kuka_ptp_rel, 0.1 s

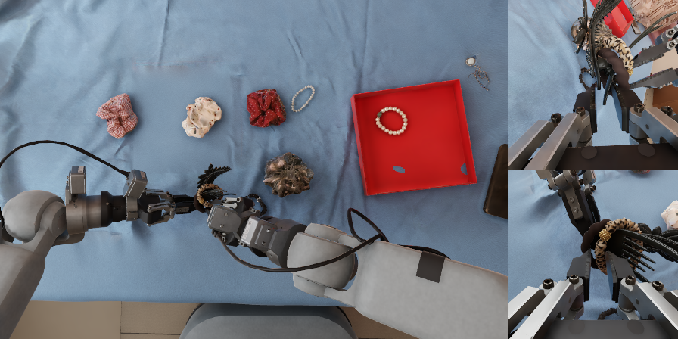R joints 10 61 -86 95 73 -14 5, 422 121 120, 23 64 -74, 94 -35 -1, 18. L joints 33 -42 26 -64 -64 32 60, 427 149 104, 5 -90 -44, -47 -41 78, 16. Camera 459 -1 855, 5 4 -100, 1 -100 -4

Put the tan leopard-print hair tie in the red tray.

R: PTP_REL {A1 0.04, A2 0.00, A3 0.03, A4 0.05, A5 0.06, A6 -0.10, A7 0.01}
R: GRIP(0.0)
L: GRIP(0.0)
